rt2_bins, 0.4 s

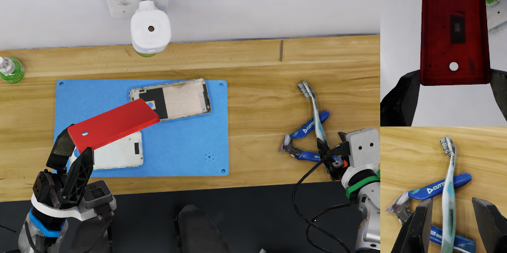R 270 -306 50, 74 23 -63, 28 -96 -2, 40. L 230 123 237, 81 -39 43, 57 44 -69, 65. Camera 144 9 864, 18 -6 -98, 1 -100 6

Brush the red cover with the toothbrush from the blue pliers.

0 128 128 128 128 128 128 132 124 130 136 138 82 129 180
